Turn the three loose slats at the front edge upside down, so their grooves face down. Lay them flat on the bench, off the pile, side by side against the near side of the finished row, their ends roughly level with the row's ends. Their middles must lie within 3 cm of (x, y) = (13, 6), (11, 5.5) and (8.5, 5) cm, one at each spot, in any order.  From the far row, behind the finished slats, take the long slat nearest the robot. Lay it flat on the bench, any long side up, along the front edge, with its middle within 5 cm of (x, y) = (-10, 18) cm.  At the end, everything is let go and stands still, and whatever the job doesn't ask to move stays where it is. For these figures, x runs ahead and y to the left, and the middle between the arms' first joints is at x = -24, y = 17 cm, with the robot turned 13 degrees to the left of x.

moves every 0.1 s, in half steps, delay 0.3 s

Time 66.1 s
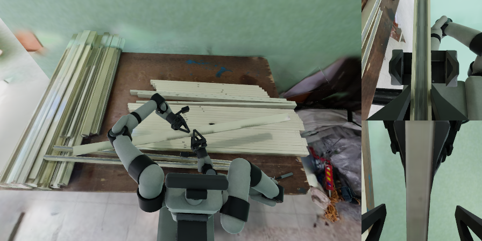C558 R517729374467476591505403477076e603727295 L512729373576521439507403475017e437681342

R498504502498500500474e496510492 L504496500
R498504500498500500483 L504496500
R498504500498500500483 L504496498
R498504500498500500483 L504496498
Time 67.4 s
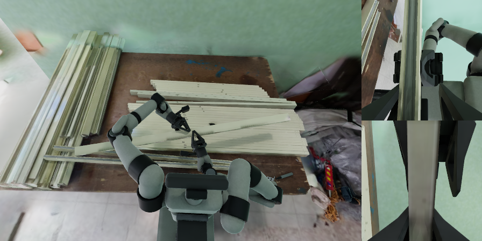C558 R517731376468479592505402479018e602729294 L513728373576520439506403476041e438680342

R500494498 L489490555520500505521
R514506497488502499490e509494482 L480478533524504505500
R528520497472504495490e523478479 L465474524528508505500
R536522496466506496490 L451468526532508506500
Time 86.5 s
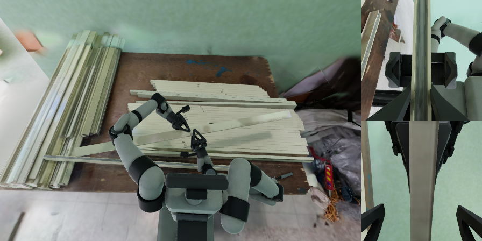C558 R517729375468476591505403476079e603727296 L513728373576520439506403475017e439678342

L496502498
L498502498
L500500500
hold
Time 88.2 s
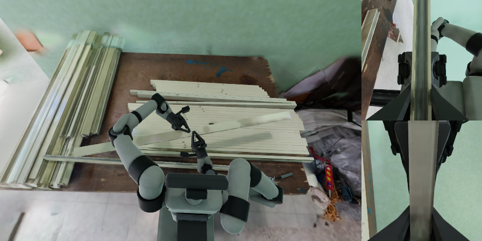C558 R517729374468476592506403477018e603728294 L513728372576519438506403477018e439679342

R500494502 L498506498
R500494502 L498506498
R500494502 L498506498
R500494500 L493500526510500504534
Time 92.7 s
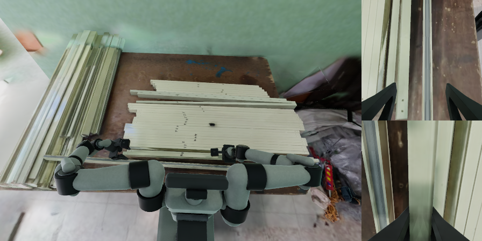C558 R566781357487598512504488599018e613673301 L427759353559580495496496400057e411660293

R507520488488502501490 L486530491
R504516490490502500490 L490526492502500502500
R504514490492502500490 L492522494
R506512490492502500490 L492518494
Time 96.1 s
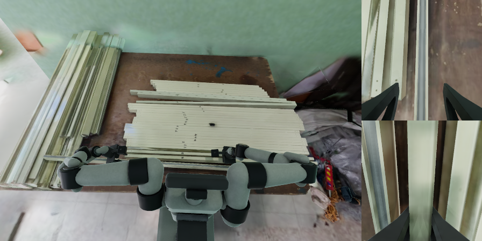C558 R567787355486599501504500600018e612677304 L421769351558581497496499400051e410666297

hold
R502502502
R504506504
R504508508500498500490
R502508510
R498510506
R498514504
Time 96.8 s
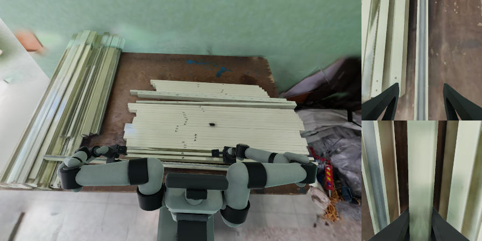C558 R568788355486599500504500600018e612677304 L421769351558581497496499400051e410666297

R498518502
R496518502
R496510506502496500514
R494504504502496502508
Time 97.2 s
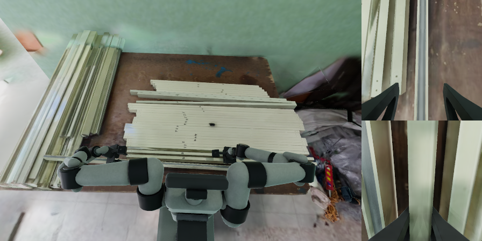C558 R569790355486599499504502600018e612679305 L421769351558581497496499400051e410666297

R494500504502498502507
hold
hold
hold
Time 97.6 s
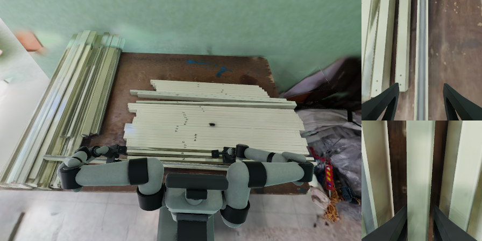C558 R568792356485599499502501600026e612680306 L421769351558581497496499400051e410666297

R498472502504500498500
R492442504508500500500
R488434509510498500500
R497440514516500497505
R483442515522500499505
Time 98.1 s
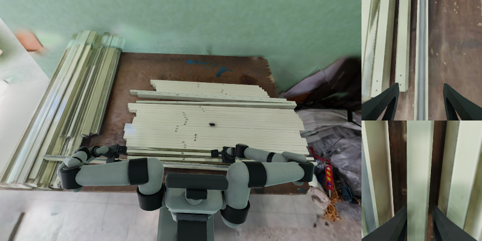C558 R566789356484599501501499600026e612679305 L421769351558581497496499400051e410666297

R465442524532498500509
R465446530538498500506
R463450528538498500509
R463450528538498500507
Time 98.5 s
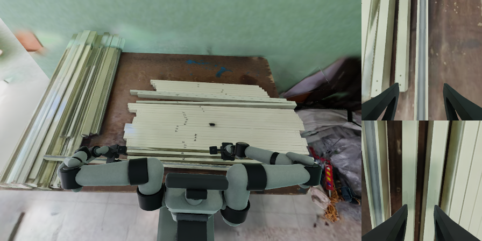C558 R562776360484598514500486599030e612672301 L421769351558581497496499400051e410666297

R461450530540496498510
R459450528540496498507
R457450528538498500509
R453452528538496502506e489502525
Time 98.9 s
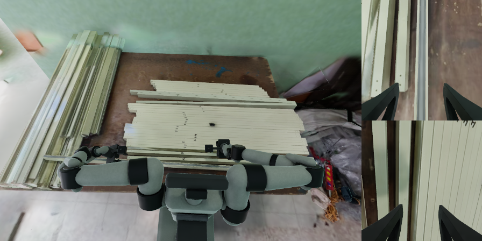C558 R554766366483590540499460592041e612671300 L421769351558581497496499400051e410666297

R453454526538496502509e487506529
R457452528538496500506
R459450528540496500509 L498528500
R453458516536494502506 L498558500
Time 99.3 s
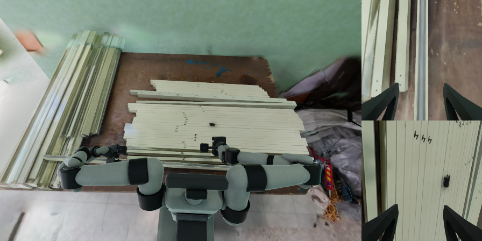C558 R547757372482576563498436577051e611672302 L421769351558581497496499400051e410666298

R466478506522496503500 L504556494
R468480500524496503505 L508542498
R466474502532496502505e506568502 L500534504
R456474496536494506506 L498524502502502500460
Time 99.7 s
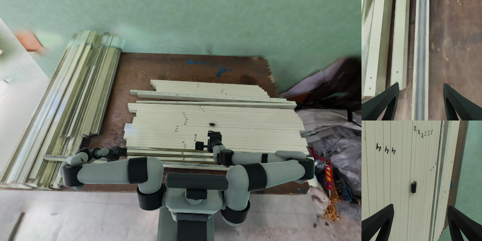C558 R540747378481557580498418558059e610676307 L420776350558582497497499400051e410670301

R457482490534494508500 L504510498500502500460
R461488486532494506506 L510482502500500500464
R459478490534494506505 L518462501500500500484
R460474492536494506507 L528444505502500500484
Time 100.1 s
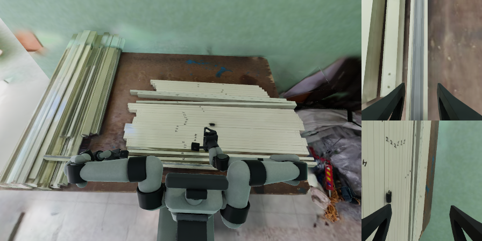C558 R534740379477535591497407535065e611688308 L421782350558581497496499400027e410674303

R464480492532496506505 L526442503502500500484
R478494493520498505500 L520454505
R478490493520498505500 L510472508
R478484497524496503500 L502488504
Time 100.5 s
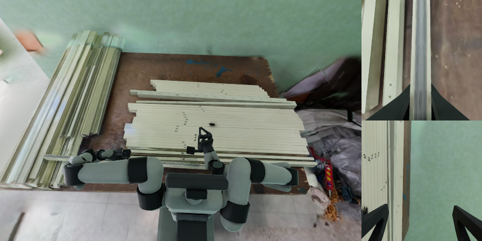C558 R526735378471510595500401510072e609704306 L425777349557582496495498400017e410670301

R474488493522496503500 L502492502
R486496495512498501500 L502490502
R488496495510498504507e491536478 L502490502
R488492497512498503507e491538476 L502490502
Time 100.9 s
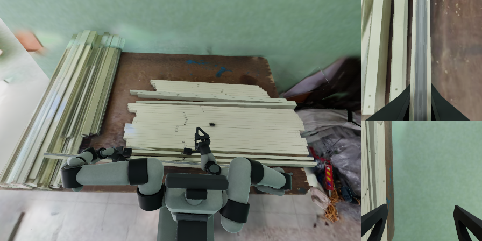C558 R522732378470494595502400494073e607714304 L427774350557582497495499400017e410667298

R486500495508498504505 L502490502
R484498495506496502500 L502490502
R490494498510498500500 L502490504
R490492498512498501500e489534477 L502492504
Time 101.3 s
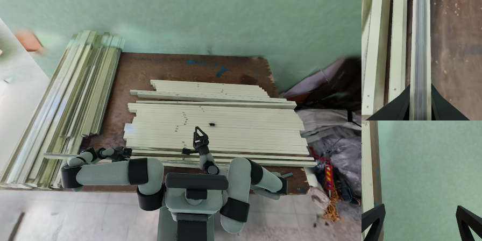C558 R520730378469484594504401484079e605720301 L427774350557582497495499400017e410667298

R488492497510498504500e487540471 L502492504
R490506492 L502494504
R492502494 L502494504
L502494504
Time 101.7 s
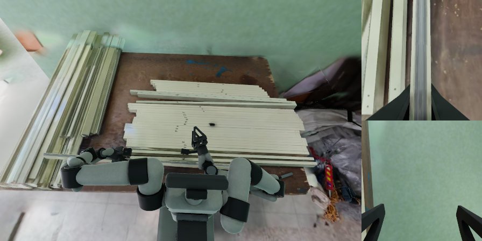C558 R518728378468477592504403477079e604724299 L427774350557582497496499400017e410667298

R498498498 L502494504
R498498498 L502494504
L502494502
L502494502
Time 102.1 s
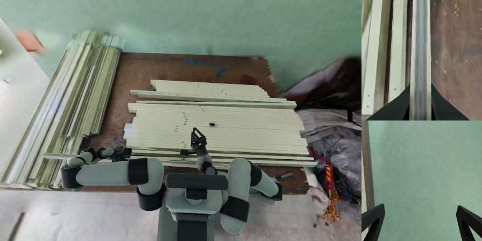C558 R517729377468477592505403477079e603727297 L427774350557582497496499400017e410667298

L502496502
hold
hold
hold
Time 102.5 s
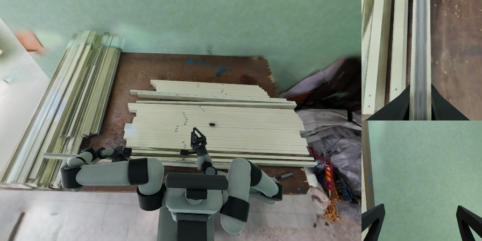C558 R517729377468477592506403477079e603727297 L427773350558582497496499400017e410666298

hold
L529490511498500498490
L555482519494498498490
L573476527494498498490
L545486518
L543488516496500500490
L555488517492498500490
L573480525494500496490
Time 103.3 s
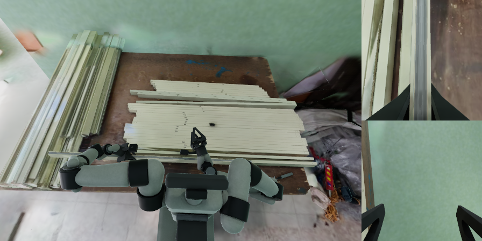C558 R517728377468477592506403477079e603727297 L436770353558581495497496400017e411664297

L579478528494502496490
L571482527490500498490
L570482531490498498490
L549486522
